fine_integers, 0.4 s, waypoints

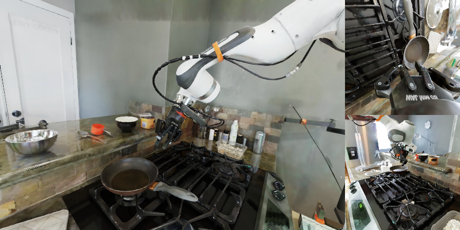R 584 100 183, 13 47 -87, 23 84 49, 40. Camera 230 501 417, 60 -78 -19, -78 -62 8
58372,9955,18335,3965,29470,7629,3971

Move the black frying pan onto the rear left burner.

58511,9896,18371,3991,29530,7686,3949
